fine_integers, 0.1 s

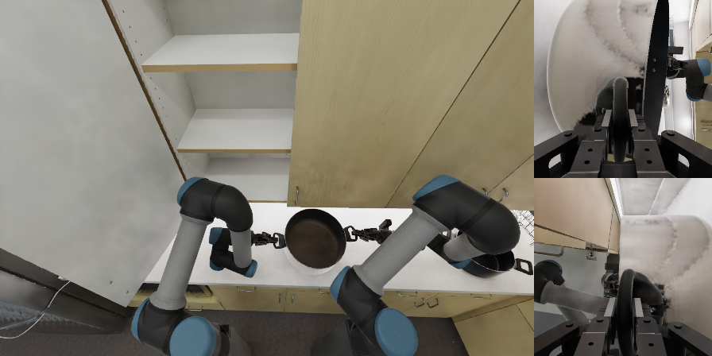R 426 -369 194, 21 98 3, 14 0 -99, 13. L 403 39 194, 5 -94 -33, -10 -33 94, 12. Camera -83 62 1161, 68 0 -73, -3 -100 -2
42582,-36921,19366,-15453,603,-2713,1328,40328,3944,19395,19057,-688,1137,1200

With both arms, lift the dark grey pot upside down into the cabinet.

42213,-36972,19442,-15442,520,-2716,45,40188,3971,19562,19036,-864,1132,5
